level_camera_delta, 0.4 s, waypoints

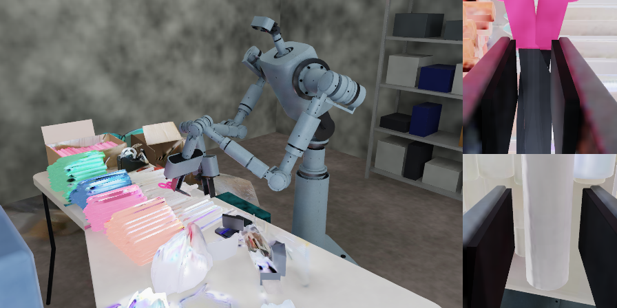R -95 783 1627, 18 97 -16, -67 25 70, 29. L -227 694 1516, -32 89 33, 72 0 69, 14. Base. Head 0 63. Camera 887, 0 34 94, 100 0 0

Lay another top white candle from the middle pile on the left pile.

R500497502501500500501 L500500500500500500486 B500500500 E500500
